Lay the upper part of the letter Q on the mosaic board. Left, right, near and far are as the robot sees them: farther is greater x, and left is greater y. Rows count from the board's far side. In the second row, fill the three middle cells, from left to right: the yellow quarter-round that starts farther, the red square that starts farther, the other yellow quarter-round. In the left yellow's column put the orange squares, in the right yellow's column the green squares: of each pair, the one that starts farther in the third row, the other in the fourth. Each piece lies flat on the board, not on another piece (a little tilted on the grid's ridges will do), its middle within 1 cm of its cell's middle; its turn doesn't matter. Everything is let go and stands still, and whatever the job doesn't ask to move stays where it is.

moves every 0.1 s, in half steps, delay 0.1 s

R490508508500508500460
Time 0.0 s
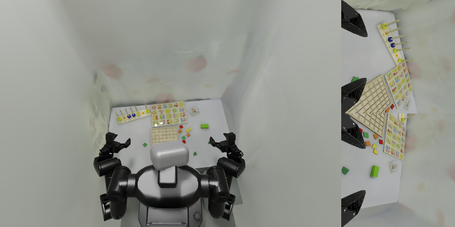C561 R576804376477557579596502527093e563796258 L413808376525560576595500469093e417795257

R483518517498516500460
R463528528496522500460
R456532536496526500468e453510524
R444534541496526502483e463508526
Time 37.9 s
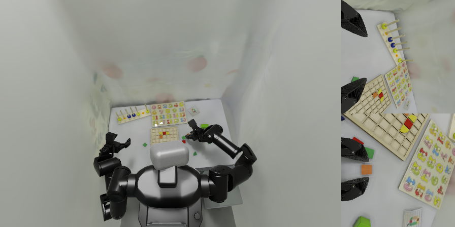C561 R532854397471587541582500558036e601768314 L413808376525560576595500469093e417795257

hold
R500516502500498500500
R500532502
R500532498
R498522496
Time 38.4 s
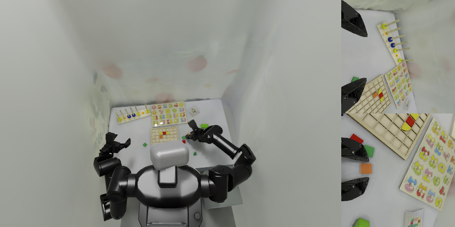C561 R532858398471587541581500558036e601768314 L413808376525560576595500469093e417795257

R500510500500498500473
R500504500500498500473
R500502500500500500479
R500500498500500500487
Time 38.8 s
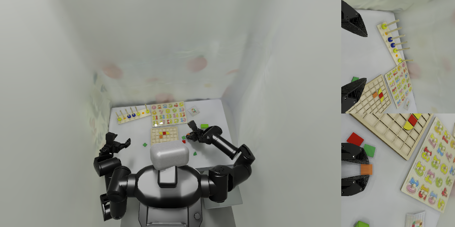C561 R532859398470586541581500559024e600769314 L413808376525560576595500469093e417795257

R496486496500502500487
R490472496500502500487
R472458499500508500490
R458452500502512500490
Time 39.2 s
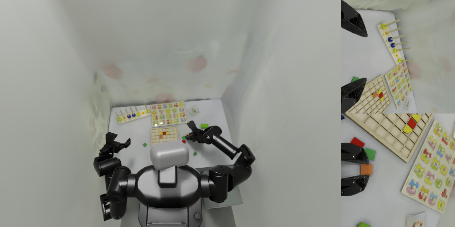C561 R531858396471587540581501558024e600769314 L413808376525560576595500469093e417795257

R436456497502514504490
R434470491500516502490e456544498
R429478487500516502490e446550497
R427480489500516504490
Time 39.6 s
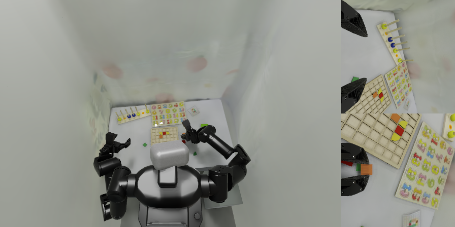C561 R520850395477587544588499547024e593775315 L413808376525560576595500469093e417795257

R431486487500516502490
R431490489500518502490
R429494487500518502490
R431496487500518502490
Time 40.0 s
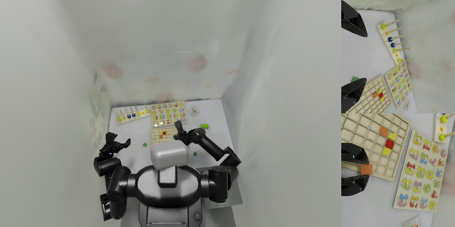C561 R506848393483587547593499536024e581783315 L413808376525560576595500469093e417795257

R431500487500518502490
R431504485498518502490e425532487
R431508483498516502490e425528486
R431510487500518502490
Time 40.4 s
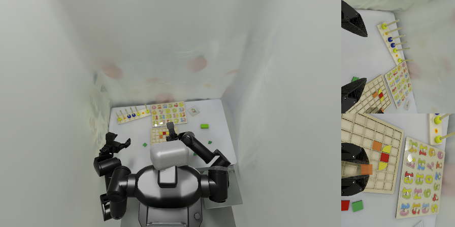C561 R495847390488587548597499525024e569789314 L413808376525560576595500469093e417795257

R462506492500510500490
R463510488498508500490
R468512496500512498490
R455512490500510502490e470500507
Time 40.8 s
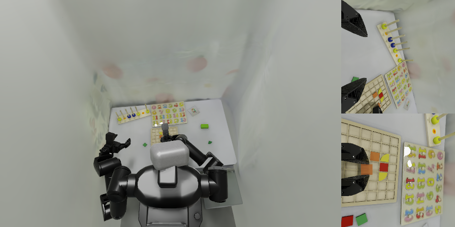C561 R484849389493587550599500514024e558792312 L413808376525560576595500469093e417795257

R478510493e493494512
R488510499500502498490
R490510502500504498490
R484508501500504500490
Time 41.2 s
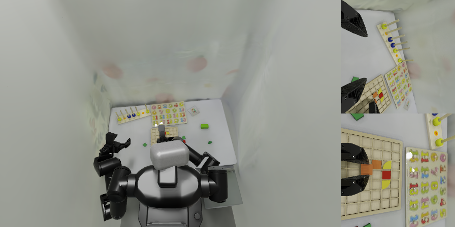C561 R479852387495587549599500510024e554792313 L413808376525560576595500469093e417795257

R486508501502504500490
R490506500e501492514
R494508496e507490518
R500508504500502498490
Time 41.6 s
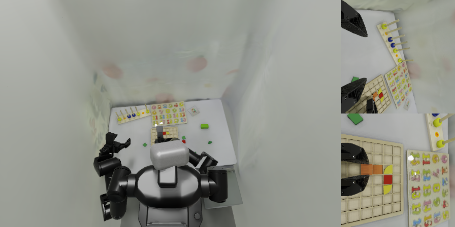C561 R475854386495587550600501508024e552792314 L413808376525560576595500469093e417795257

R500510504
R496508502
R496504502
Re506494510
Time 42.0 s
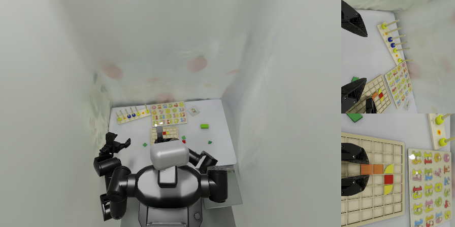C561 R476856386497587549600500507024e552791315 L413808376525560576595500469093e417795257

Re508494510
R504496506
R504498506
R502498504
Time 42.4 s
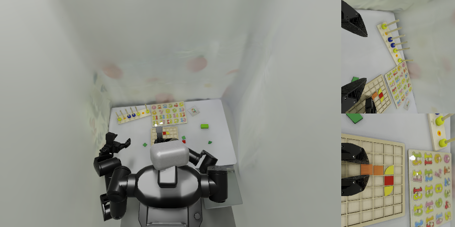C561 R475856386496587549600500507024e552791316 L413808376525560576595500469093e417795257

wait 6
R502504500500500500504
R502510500
R500510500500500500507
R500508498
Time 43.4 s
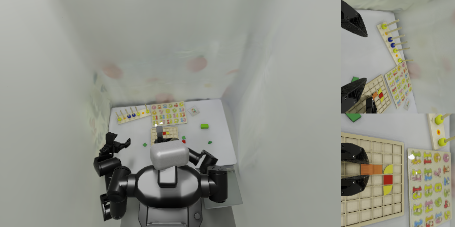C561 R476856387497587550600500507024e552790316 L413808376525560576595500469093e417795257

R498506498500498500514e508494510
R498504498500498500514e508494510
R500502500500498500511
hold
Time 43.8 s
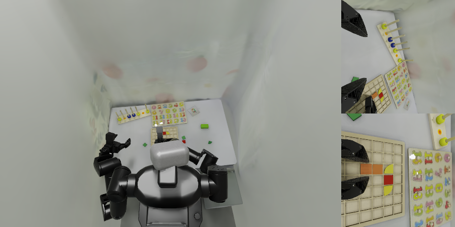C561 R476857387496587550600500507034e553790317 L413808376525560576595500469093e417795257

hold
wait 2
R504486498
R508470500
R530460505502494500500
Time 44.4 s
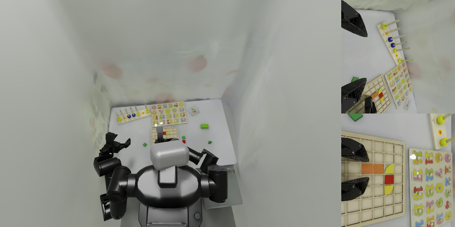C561 R476857386496587549600500507036e554790317 L413808376525560576595500469093e417795257

R549456510502490500500
R567464513502490500500
R565470513502488500500
R569482513500486500500e574474505
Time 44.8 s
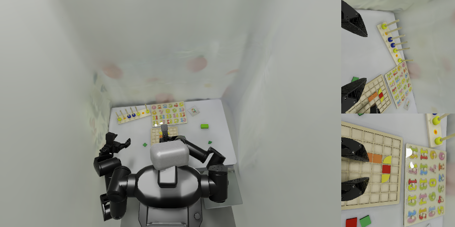C561 R486849387493587549599500515036e565787318 L413808376525560576595500469093e417795257

R569484513500486500500
R575488514502488500500
R571492511502488500500
R573500511502488500500
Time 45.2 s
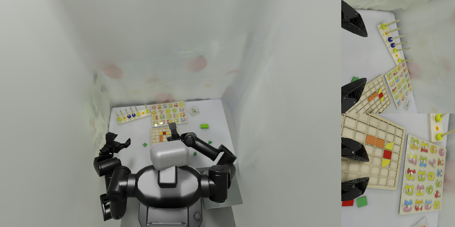C561 R500847389487587548597501525036e580782318 L413808376525560576595500469093e417795257

R571502511502486500500
R546500508502492498500
R538502508502494498500
R536506504500492500500
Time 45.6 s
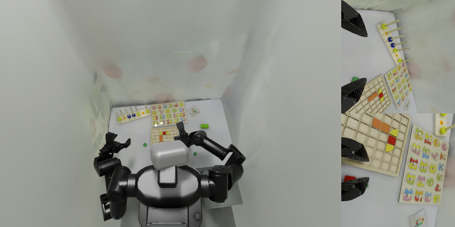C561 R511848390483587547595501532036e590777316 L413808376525560576595500469093e417795257

R548512508500494498500e525490485
R526506505e512498489
R520510503500498500500
R518514501
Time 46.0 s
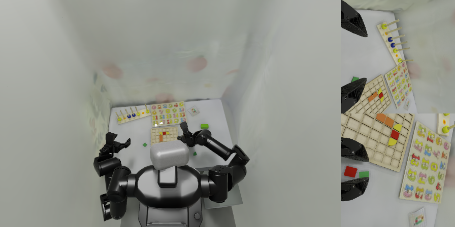C561 R517849391481587546593501536036e594775315 L413808376525560576595500469093e417795257

R524514501500498498500
R516512499
R512510499500498500500
R508512500
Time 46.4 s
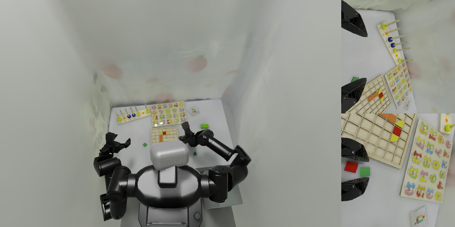C561 R520851392481587546593500538036e596774314 L413808376525560576595500469093e417795257

R508514498
R506514498
R506514498500498498500
R504510498
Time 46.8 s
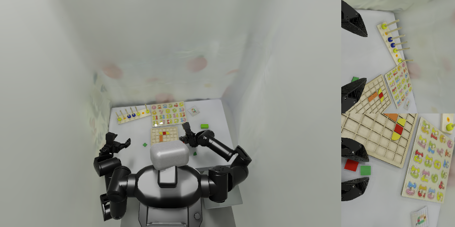C561 R521853392480586546592500539036e596774313 L413808376525560576595500469093e417795257

R502506498
hold
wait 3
R502518500
R502534500
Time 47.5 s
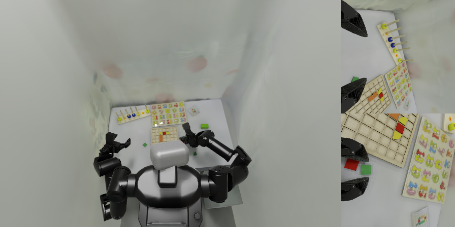C561 R522854392480586546592500539036e596774313 L413808376525560576595500469093e417795257

R502534496
R498522496
R498510500498500502473
R498504500498500502473
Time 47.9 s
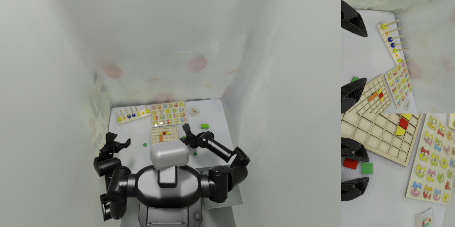C561 R523859392481587546592500539036e595775313 L413808376525560576595500469093e417795257

R500502498500500500479
R500502496500500500487
R494488496498502500487
R490474496498502500487
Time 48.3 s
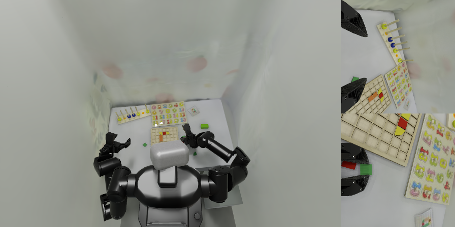C561 R522859392481587546592500539024e595775313 L413808376525560576595500469093e417795257

R466462506502508500490
R449456516504514500490
R428464511502516504490
R433474513502518502490
